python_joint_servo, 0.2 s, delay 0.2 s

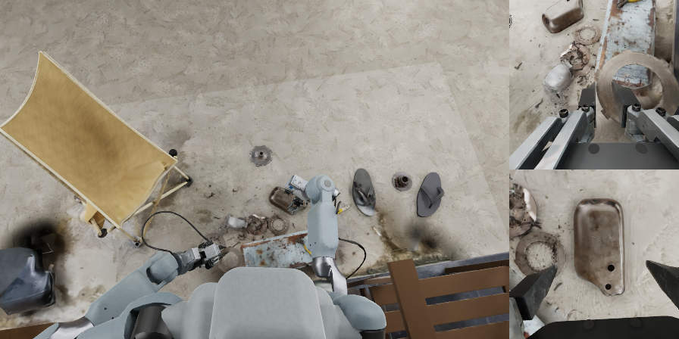R joints -50 90 31 73 -72 -23 -77, 461 -146 89, 11 22 -97, 90 -44 1, 101. L joints 96 -32 -9 -117 -12 15 22, 220 123 201, 29 -61 -74, -91 -42 0, 19. Camera 74 23 1561, 33 0 -94, 3 -100 1
right.servo_j([-0.870, 1.574, 0.533, 1.272, -1.259, -0.395, -1.352])
right.gripper.move(0.101)
left.servo_j([1.678, -0.563, -0.149, -2.041, -0.204, 0.259, 0.386])
left.gripper.move(0.019)

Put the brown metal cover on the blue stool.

right.servo_j([-0.812, 1.580, 0.499, 1.038, -1.179, -0.368, -1.162])
left.gripper.move(0.000)
